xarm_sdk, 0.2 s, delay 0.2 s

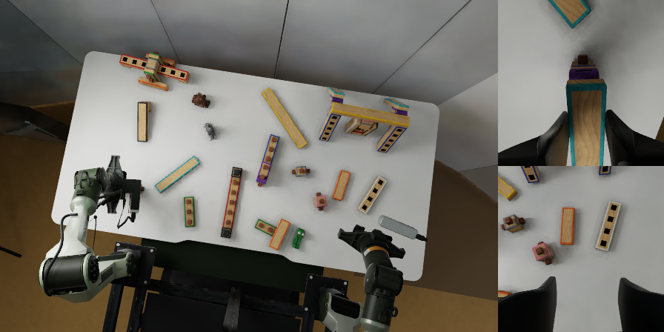R 216 -335 239, 44 -4 -90, -13 -99 -2, 46. L 210 361 101, 0 0 -100, -99 -15 0, 31. Camera 210 -23 1295, 11 2 -99, 18 -98 0
right.set_servo_cartesian([216.3, -334.6, 239.4, -178.9, -26.0, -8.0])
right.set_gripper_position(389)
left.set_servo_cartesian([210.3, 361.0, 100.9, -180.0, -0.3, -81.5])
left.set_gripper_position(265)

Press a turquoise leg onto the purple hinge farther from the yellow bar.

right.set_servo_cartesian([216.3, -334.4, 239.1, -178.8, -25.9, -8.1])
right.set_gripper_position(396)
left.set_servo_cartesian([209.7, 361.8, 95.8, -180.1, -0.3, -81.2])
left.set_gripper_position(0)
